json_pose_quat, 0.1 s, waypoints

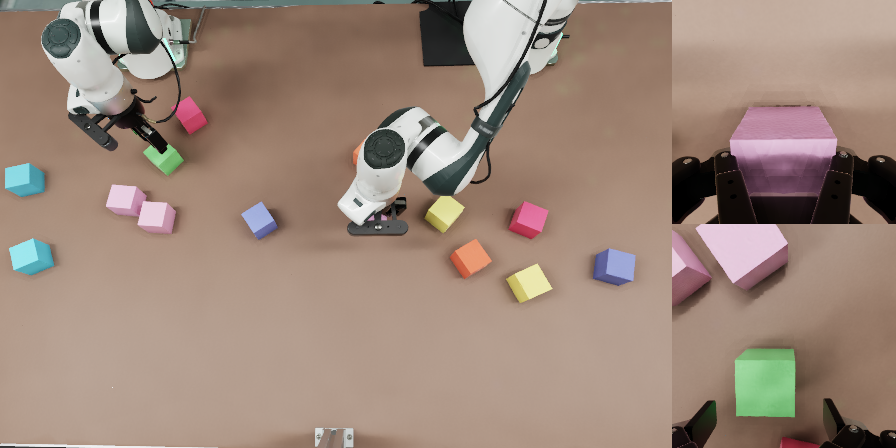R 314 -447 95, 1 2 -100, -63 -78 -2, 88. L 489 97 35, -3 -1 -100, 1 -100 1, 55. Camera 855 42 1027, -33 -3 -94, -1 100 -3
{"right": {"position": [0.314, -0.447, 0.095], "rotation": [0.009, -0.943, 0.333, -0.001], "gripper": 0.088}, "left": {"position": [0.489, 0.097, 0.035], "rotation": [0.003, 1.000, 0.004, -0.014], "gripper": 0.055}}

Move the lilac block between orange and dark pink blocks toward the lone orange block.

{"right": {"position": [0.322, -0.441, 0.093], "rotation": [0.003, -0.942, 0.335, 0.002]}, "left": {"position": [0.501, 0.093, 0.026], "rotation": [0.003, 1.000, 0.009, -0.002], "gripper": 0.022}}
